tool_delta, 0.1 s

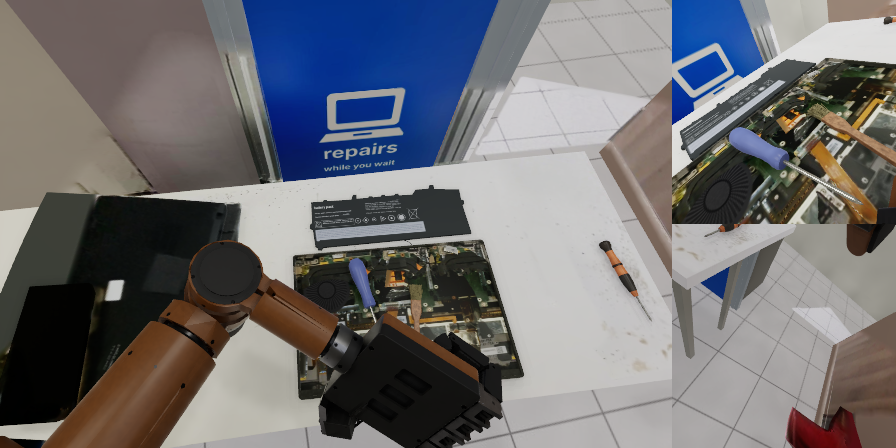R 741 422 78, -1 63 77, -100 0 -1, 150, tips -94 -46 167, -184 -206 115, -161 -231 111, -38 -91 42, -19 -109 35. L 126 558 70, 26 77 59, 97 -23 -12, 21, tips -94 81 141, -84 98 143, -61 115 140, -37 91 42, -18 109 35. Camera 587, 0 89 47, 100 0 0

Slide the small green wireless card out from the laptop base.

Rt500500500i500500500m501500501r500500500l500500499 L498499502499500501499t501500500i500499500m500500499r500500500l500500500
